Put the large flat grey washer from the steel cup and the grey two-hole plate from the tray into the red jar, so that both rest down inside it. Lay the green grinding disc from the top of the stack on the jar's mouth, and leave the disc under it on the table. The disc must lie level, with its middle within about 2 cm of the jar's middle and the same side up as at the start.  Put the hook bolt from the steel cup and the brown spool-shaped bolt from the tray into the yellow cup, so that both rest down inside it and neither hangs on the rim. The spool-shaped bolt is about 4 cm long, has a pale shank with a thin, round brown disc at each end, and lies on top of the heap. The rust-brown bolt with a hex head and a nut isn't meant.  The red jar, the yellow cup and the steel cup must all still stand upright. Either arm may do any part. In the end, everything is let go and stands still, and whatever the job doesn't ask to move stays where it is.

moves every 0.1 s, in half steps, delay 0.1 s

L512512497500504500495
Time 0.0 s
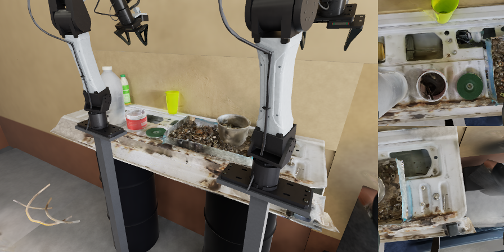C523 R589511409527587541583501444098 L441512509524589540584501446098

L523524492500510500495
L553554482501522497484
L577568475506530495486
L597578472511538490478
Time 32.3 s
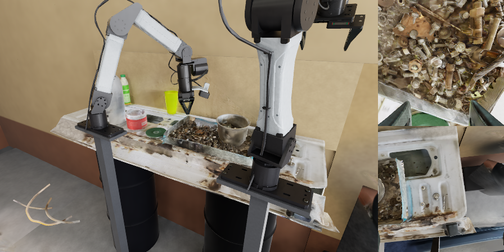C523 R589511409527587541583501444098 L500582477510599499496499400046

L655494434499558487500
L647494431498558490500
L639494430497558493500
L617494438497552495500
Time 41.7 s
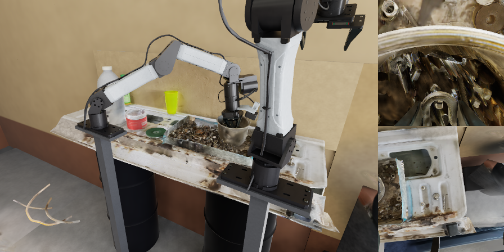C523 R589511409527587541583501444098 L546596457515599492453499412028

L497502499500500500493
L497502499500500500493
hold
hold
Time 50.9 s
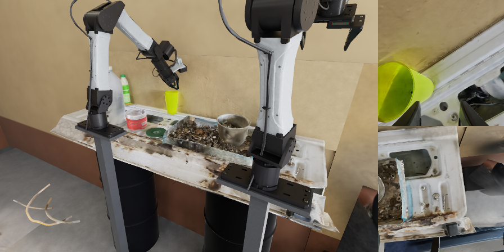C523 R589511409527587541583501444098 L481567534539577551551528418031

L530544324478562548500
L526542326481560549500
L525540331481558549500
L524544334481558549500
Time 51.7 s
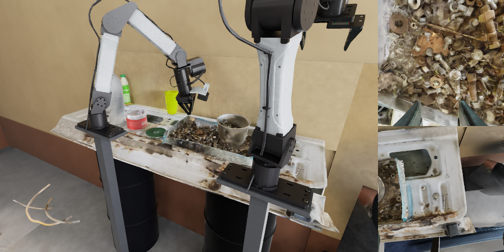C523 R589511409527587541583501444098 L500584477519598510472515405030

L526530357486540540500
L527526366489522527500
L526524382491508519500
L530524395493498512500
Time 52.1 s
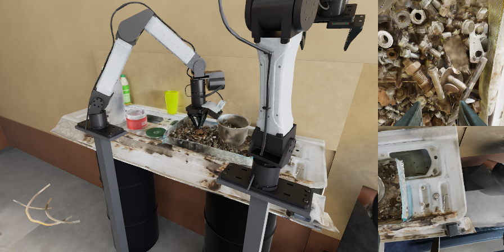C523 R589511409527587541583501444098 L510591455506600503449506414030

L520524429494492510500
L505522458495492509500
L495516480495492509500
L496512491496492506500
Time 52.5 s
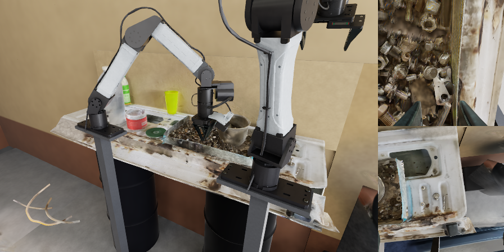C523 R589511409527587541583501444098 L513597444502600502448503415030

L498506490497494504500
L498502492497496504500
L496500491497498504500
L491500491496498506500
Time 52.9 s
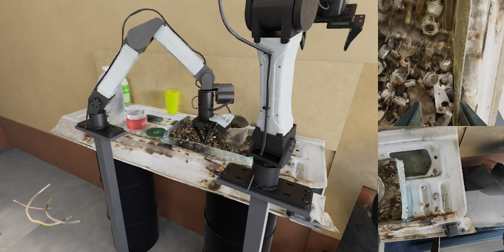C523 R589511409527587541583501444098 L514599444503600502449503414030

L489498492496498506500
L487496491496498506500
L487496491496498506500
L487496491497498508500
L485496492497498508500
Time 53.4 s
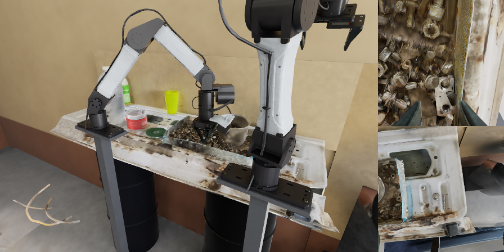C523 R589511409527587541583501444098 L515599444503600502450503414030

L490496494498498505500
L494496496
L499496498
L502496499
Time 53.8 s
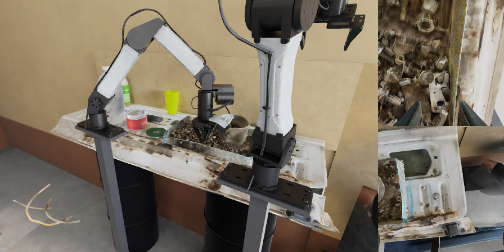C523 R589511409527587541583501444098 L513599443501600501451501413030

L503496501
L503498501
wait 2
L503502501498500496494
L503504501497500493494
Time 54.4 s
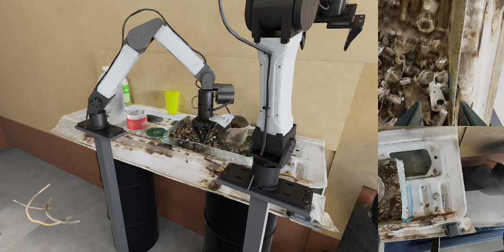C523 R589511409527587541583501444098 L513599443501600501451501413030

L504510500491502486486
L504514498488502479486
L508510498485502474489
L519504502486502467495
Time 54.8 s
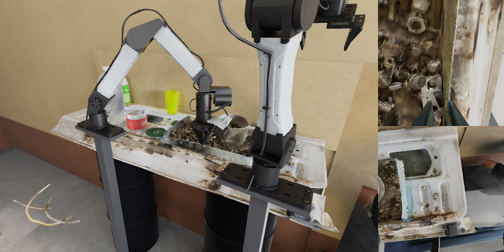C523 R589511409527587541583501444098 L512601442503600496451498413010

L522510505489502468500
L525516506492502468500
L526522508494502474500
L524528509500502480500
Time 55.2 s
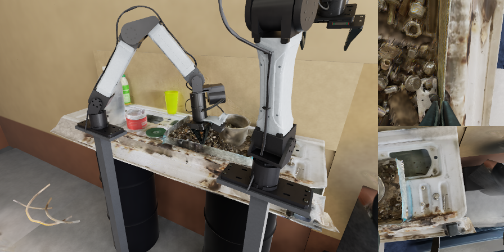C523 R589511409527587541583501444098 L512601441513598489451496413004

L521534508501502484500
L514538507504502489500
L505528506504502494500
L505522506502502495500
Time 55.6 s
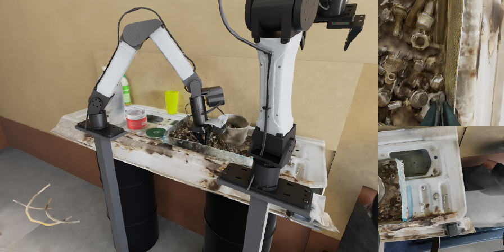C523 R589511409527587541583501444098 L514605442519597488451498413004

L501518506
L498518505
L495516504
L495514504
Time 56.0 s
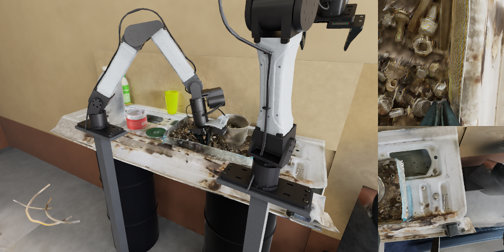C523 R589511409527587541583501444098 L515606442520597488451499413004

L494512505
L494512505
L494512505
L495510504
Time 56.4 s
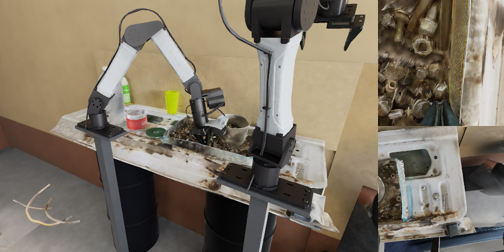C523 R589511409527587541583501444098 L515606442521597488451500413004

L495508503
L495506503
L495506503
L492506502
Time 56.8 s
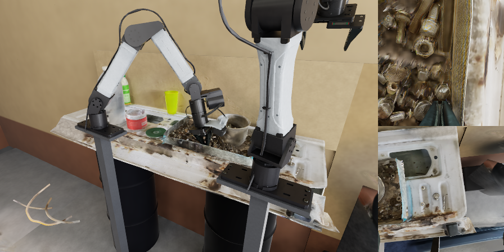C523 R589511409527587541583501444098 L515607442522597488450501413004

L492506502
L492506502
L492506502
L492506502
L492504502
L492504502
L492506502
L495508503
L495510503
L496512502
L501512502499500498500
L504512500498500496500
L507512501497500493500
L508510498495500494500
L509510500495500494500
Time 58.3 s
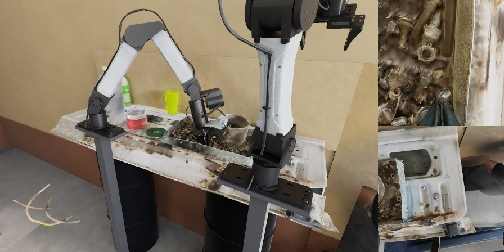C523 R589511409527587541583501444098 L517607442526596486451501413004

L508510498495500494500
L508508498497500495500
L506508499497500495500
L504506500
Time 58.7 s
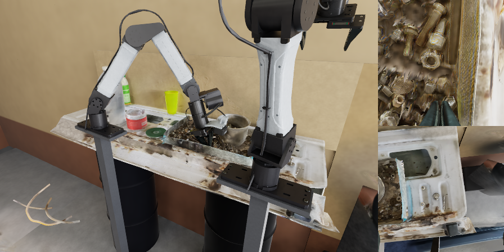C523 R589511409527587541583501444098 L518608442529594484451500413004

L504506500
L504504498
L504504498
L504506498
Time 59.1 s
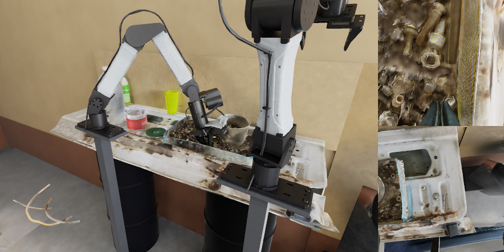C523 R589511409527587541583501444098 L518608442529594483451499413004

L504506498
L504504500
L504506498
L504504498
L504504500
L504506500
L504504498
L504506498
L504502498
L504498500502502499500
L502490499503502501500
L502484499
L499478503505500506510
L499472503508500512510
L498468505511500515513
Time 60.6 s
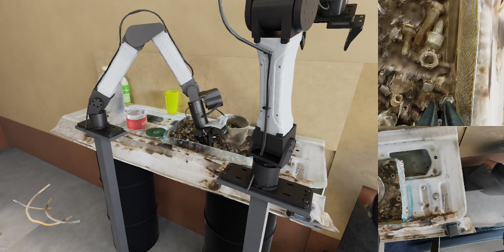C523 R589511409527587541583501444098 L518608442529594483451499413007

L499464503513502518508
L497464504513502518500
L496466502513502518500
L501468502510500513500
